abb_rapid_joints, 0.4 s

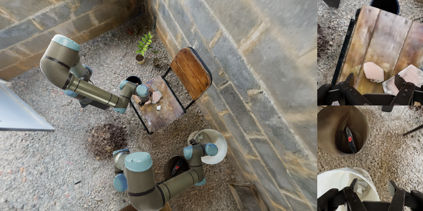R joints 66 -65 104 -124 -92 -27, 555 -497 468, -12 3 -99, -6 100 3, 68. L joints 37 -70 111 -131 -91 22, 432 37 487, 0 1 -100, 96 28 0, 86. Camera 387 -241 1620, 10 16 -98, 84 -54 -1
T_ROB_R: MoveAbsJ [66.0,-64.7,104.2,-123.7,-91.8,-27.2], vmax, fine, tool0;
T_ROB_R: g_MoveTo 68.4;
T_ROB_L: MoveAbsJ [37.3,-69.9,110.7,-130.8,-90.7,21.8], vmax, fine, tool0;
T_ROB_L: g_MoveTo 86.1;

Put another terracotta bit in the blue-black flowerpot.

T_ROB_R: g_MoveTo 68.9;
T_ROB_L: MoveAbsJ [37.5,-68.3,111.8,-133.6,-90.7,25.6], vmax, fine, tool0;
T_ROB_L: g_MoveTo 75.8;
